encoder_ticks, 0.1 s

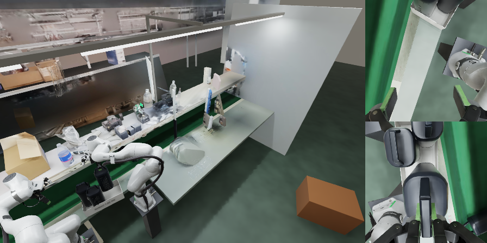R joints 39 -49 0 -140 3 96 -38, 237 -100 424, 4 10 -99, 98 -21 2, 17. L joints -7 -63 8 -145 0 85 69, 228 303 424, 4 -13 -99, -94 -34 1, 91. Camera -933 38 1635, 58 -55 -60, -69 -72 0
2488,1491,2044,455,2083,3142,1621,17,1970,1332,2142,399,2045,3019,2833,91

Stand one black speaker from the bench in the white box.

2488,1491,2045,433,2082,3159,1620,0,1970,1332,2142,399,2045,3019,2833,91
